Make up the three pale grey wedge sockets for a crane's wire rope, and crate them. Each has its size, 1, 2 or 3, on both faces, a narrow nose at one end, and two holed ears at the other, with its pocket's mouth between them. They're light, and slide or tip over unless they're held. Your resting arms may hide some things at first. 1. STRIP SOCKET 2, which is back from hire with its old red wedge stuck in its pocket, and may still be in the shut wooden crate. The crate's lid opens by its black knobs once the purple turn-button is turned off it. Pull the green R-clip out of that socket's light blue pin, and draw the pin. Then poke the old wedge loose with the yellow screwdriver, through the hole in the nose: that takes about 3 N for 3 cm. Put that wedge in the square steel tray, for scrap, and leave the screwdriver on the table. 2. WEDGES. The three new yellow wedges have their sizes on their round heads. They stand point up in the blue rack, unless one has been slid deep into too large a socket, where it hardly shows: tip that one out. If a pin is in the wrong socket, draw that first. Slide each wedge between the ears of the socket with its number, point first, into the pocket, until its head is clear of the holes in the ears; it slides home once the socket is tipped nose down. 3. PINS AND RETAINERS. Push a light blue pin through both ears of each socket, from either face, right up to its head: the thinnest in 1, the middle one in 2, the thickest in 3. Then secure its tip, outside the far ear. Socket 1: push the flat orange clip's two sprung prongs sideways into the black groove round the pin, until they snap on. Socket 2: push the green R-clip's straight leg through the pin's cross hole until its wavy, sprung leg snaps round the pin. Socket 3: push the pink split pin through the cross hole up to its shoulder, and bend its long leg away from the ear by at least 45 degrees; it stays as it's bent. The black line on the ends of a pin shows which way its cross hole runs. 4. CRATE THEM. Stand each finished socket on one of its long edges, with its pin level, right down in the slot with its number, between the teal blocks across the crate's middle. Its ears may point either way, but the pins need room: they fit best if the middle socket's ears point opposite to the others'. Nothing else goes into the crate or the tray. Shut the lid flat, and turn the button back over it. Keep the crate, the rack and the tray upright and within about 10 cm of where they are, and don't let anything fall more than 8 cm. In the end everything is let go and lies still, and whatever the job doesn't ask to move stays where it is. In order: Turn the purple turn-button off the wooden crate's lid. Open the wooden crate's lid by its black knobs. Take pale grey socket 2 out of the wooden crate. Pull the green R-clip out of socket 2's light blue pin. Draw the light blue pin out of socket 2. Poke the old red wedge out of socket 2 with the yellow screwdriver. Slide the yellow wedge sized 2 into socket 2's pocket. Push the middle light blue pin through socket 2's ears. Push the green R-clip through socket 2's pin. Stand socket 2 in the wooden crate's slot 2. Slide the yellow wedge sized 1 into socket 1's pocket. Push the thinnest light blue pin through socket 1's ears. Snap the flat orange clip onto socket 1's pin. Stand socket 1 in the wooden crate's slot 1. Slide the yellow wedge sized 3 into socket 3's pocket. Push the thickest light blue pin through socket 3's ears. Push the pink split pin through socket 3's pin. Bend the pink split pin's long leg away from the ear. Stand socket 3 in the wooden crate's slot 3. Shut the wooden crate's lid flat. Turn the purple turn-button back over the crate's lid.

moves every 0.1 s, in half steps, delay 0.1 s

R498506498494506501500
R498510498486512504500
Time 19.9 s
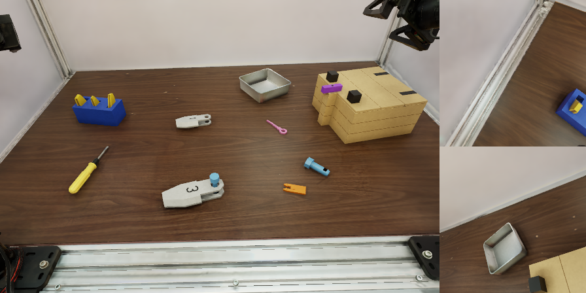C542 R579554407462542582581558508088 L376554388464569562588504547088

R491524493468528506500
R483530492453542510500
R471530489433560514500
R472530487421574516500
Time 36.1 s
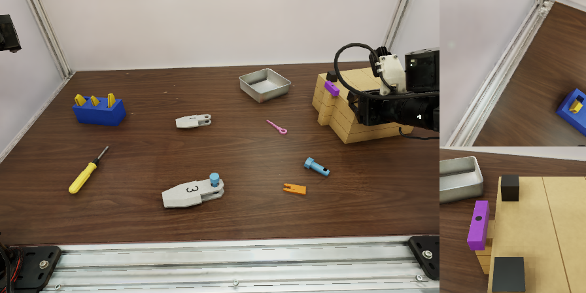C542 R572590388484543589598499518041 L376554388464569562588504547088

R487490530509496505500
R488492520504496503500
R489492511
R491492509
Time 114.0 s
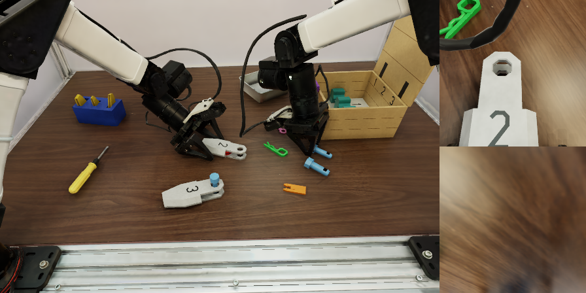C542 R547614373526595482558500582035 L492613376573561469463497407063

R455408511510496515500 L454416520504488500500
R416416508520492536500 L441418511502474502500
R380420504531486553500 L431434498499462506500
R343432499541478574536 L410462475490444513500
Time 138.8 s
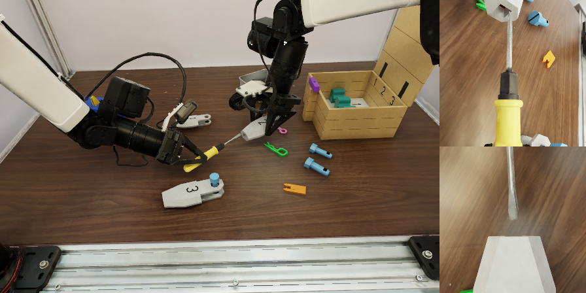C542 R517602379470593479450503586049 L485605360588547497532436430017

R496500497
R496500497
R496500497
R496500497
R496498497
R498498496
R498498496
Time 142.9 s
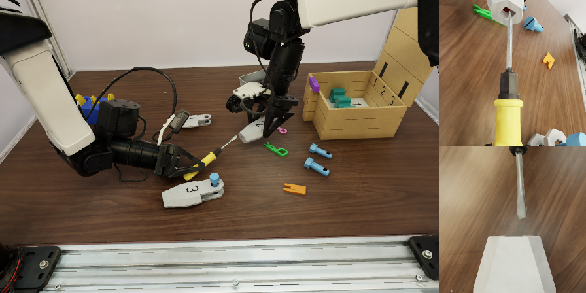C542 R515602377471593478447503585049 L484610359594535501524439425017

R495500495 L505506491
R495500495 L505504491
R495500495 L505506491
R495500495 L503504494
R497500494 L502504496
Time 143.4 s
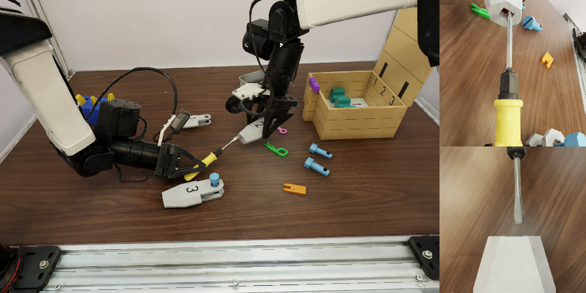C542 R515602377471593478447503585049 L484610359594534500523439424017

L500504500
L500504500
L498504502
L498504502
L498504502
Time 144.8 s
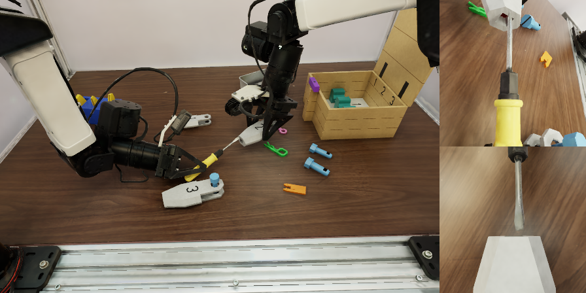C542 R515603376471593477447504585049 L485610358594535500523439424017

R500496502 L499518492495502505490
R500496502 L499518492495502505490
R500496502 L499518492495502505490
R500496502 L499518492495502505490
R498496502 L499518492495502505490
R500496502 L499516492495502505490
R498496502 L499516492495502505490
R498496502 L499518492495502505490
R498496502 L499516494495502505490
R498496502 L499516494495502505490
R498496502 L499516494495502505490
R498496502 L499516494495502505490
R498490504 L499516494495502505490
R501486506504500503490 L499516494493500505490
R499482508504500503490 L499516494493500505490
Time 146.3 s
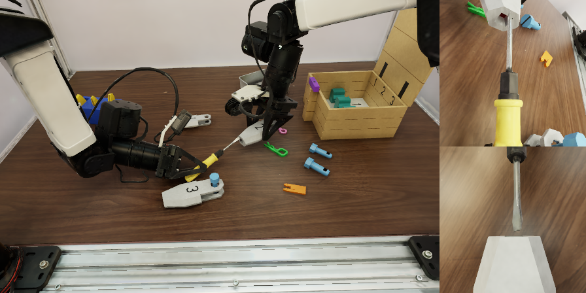C542 R515603376471593477447504585049 L485610358594535500522440423017

R499480508507500505490 L497516494493500505490
R498486504 L497516494493500505490
R498494502 L499516494493500505490
L499516494493500505490
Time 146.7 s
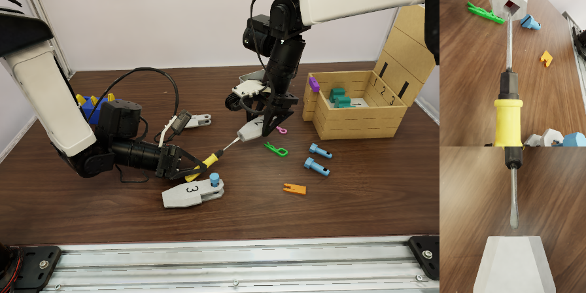C542 R514600376469593480447501585049 L485610358594535500522440423017

R500506500 L497516494493500505490
R502506502 L497516494493500505490
R502506502 L497516494493500505490
R502506500 L499516494493500505490
R502506500 L499516494493500505490
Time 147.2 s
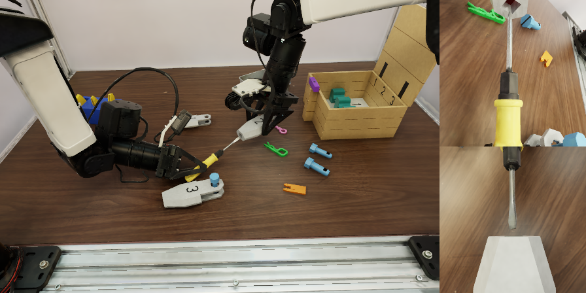C542 R514599376469593480447500585049 L485610358594535500522440423017

R502506500 L497516494493500505490
R502506498 L497516494493500505490
R504506498 L497516494493500505490
R504506498 L497516494493500505490
R502504498 L499516494493500505490
L497516494493500505490
L497516494493500505490
L497516494493500505490
R498500496 L499512494494502503490
R493500491498496498490 L501510494494502503490
R491500489 L501508494
R490500487500496500490 L503508492
R486500486500494500490 L503508490496502502490
R484500486 L505506489
R486500486 L503506490494502503490
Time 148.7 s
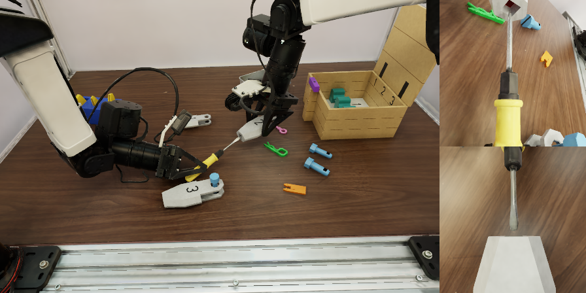C542 R514600376469593480447501584049 L485610358594535500522440423017

R489500489 L501506492494502503490
R491500493 L501506492494502503490
R491500495 L501506492494502503490
R493500495 L501506492494502503490
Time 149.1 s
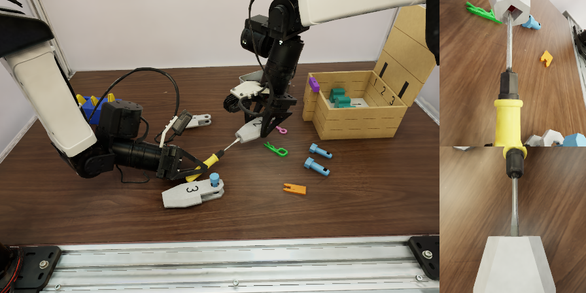C542 R513600375470593479446501584049 L485610358594535501523441423017

R494500497 L501506492494502503490
R496500498 L501506492494502503490
L501506492494502503490
L501506492494502503490
L501506492492502503490
L501506492492502501490
L501506492494502501490
R496498500 L501506492494502503490
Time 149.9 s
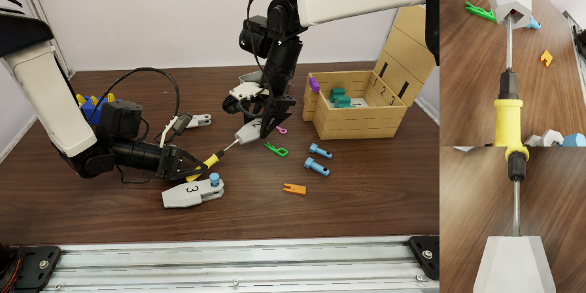C542 R513600374470593479445501583049 L485610358594535500522441423017

R496500500 L499506494494502503490
R496500502 L499506494494502503490
R496500502 L499504494
R496500500 L500504496
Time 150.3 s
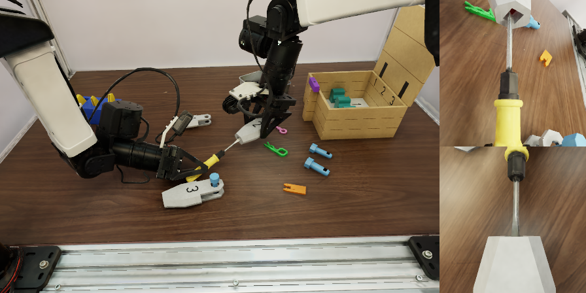C542 R513600374471593479445501583049 L486610358594535500522441423017

L500504496
L500504496
L500504496
L500504496
L500504496
L500504496
L500504496
L500504496
L502500496491500507490
L502498496488498516490
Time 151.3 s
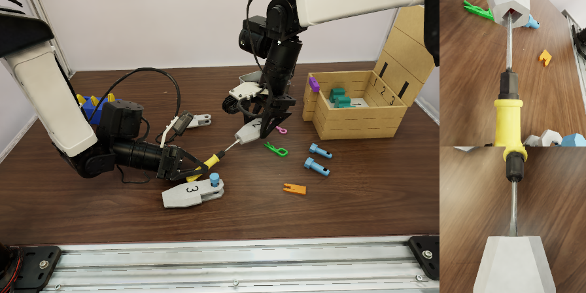C542 R513600374471593479445501583049 L486610358594535500522440423017

L504490498485496522490
R494494501 L504480502483492524490
R492492503 L507472509487490524490
R492492503 L510470515490490521490
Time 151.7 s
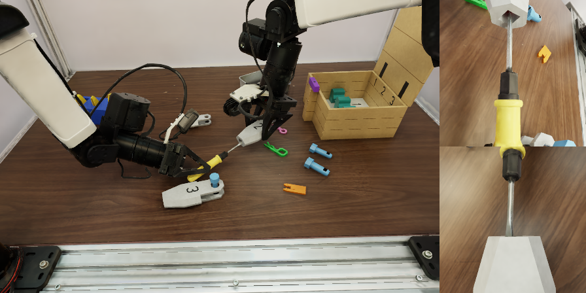C542 R514601374473594478445503583049 L487608356591542496527437427017

R492492503 L515476520494492517490
R490492503501500506490 L519480524499492510490
R488490501501500508490 L519482524502494504490
R484490498499500508490 L519482524506494499490
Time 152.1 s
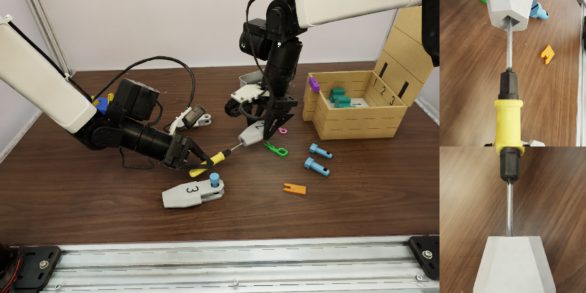C542 R515601375474594479445504584049 L488607357587550494533435431017

R481490496499500510490 L521482524506494499490
R481490496499498510490 L525482527508494497490
R481490496499498508490 L523484525508494497490
R483490494499498508490 L523486525508494497490
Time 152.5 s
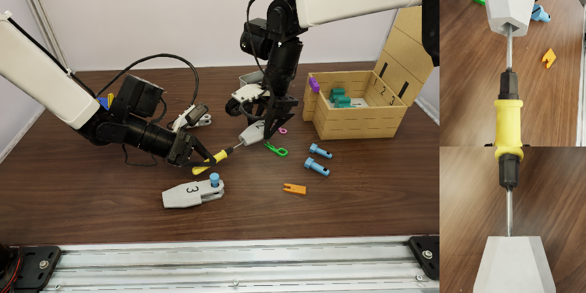C542 R515601375474594479445503584049 L490606358586551494534435432017

R485490494499498508490 L521484524508494497490
R485492496499500506490 L519486524508494497490
R487492495499500506490 L517486520508496497490
R491492495 L512488517507496495490
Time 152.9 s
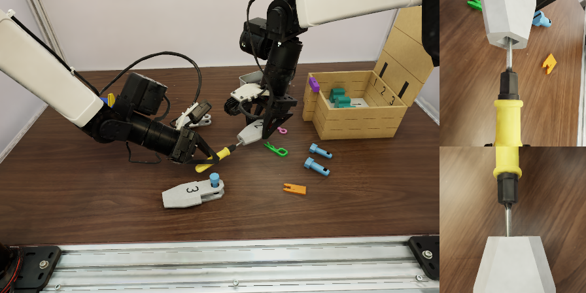C542 R514601375473594479445502584049 L491606359586551495535435432017

R493494495 L512488517507496495490
R493494495 L512488517507496495490
R493494495 L512488517507496495490
R498494496 L512490517508496497490
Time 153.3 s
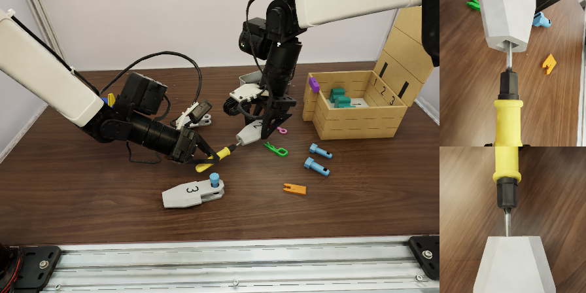C542 R514601375472594479445502583049 L491605359586551495535435432017

R500494498 L510490517508496497490
R500494498 L512490517508496497490
R500494498 L512490517508496497490
R500494498 L510490517508496497490
R500494498 L512490517508496497490
R500494498 L510490517508496497490
R500494498 L512490517508496497490
R500494498 L512490517508496497490
R500494498 L512490517508496497490
R498496498 L510490517508496497490
R498496498 L507496511508496497490
R498496498 L502502504508496497490
R498496498 L502502504508496497490
R498496498 L500502504508496497490
L502502504508496497490
L502502504506496497490
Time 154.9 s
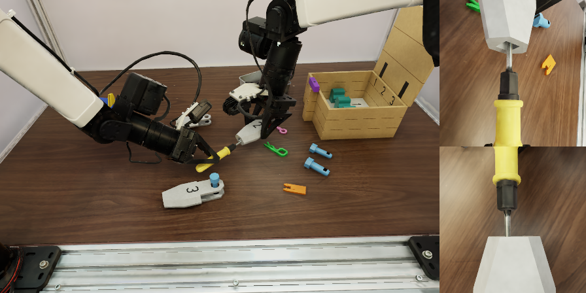C542 R513601375472594480445502583049 L491605359586550495534435432017

L502502504506496497490
L502502504506496497490
L500504504506496497490
L500504504506496497490
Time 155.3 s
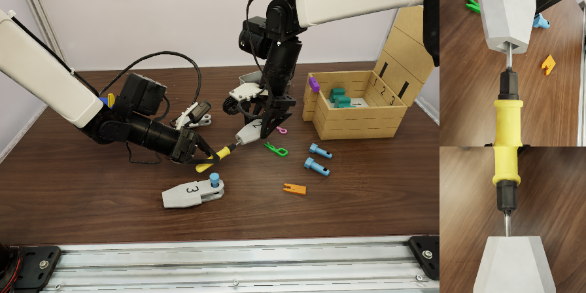C542 R513600375472594480445502584049 L491605359586550496534436431017

L502502504506496499490
L502502504504496500490
L502502504504496500490
L502502504504496500490
L502502504504496500490
L497502506500500504490
L493500509495504509490
L497498512495506509490
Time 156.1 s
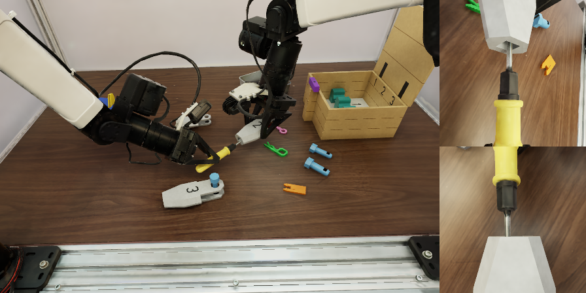C542 R513600374471594479445502584049 L491605359586550495534436431017

L502494518497504506490
L502496520
R507502505 L500504516
R509504509 L500506516
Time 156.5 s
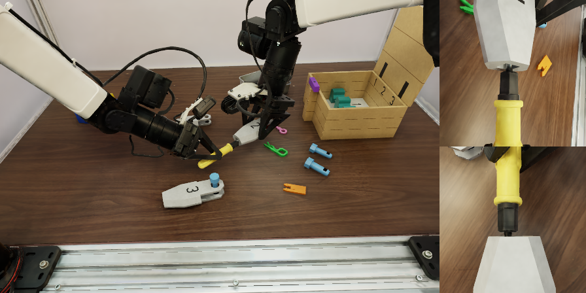C542 R512600373469592477445502583049 L493604360585552491533434432017

R509504509 L500508516
R509504509 L498506514
R509504509 L496508515
R509504507 L496506515
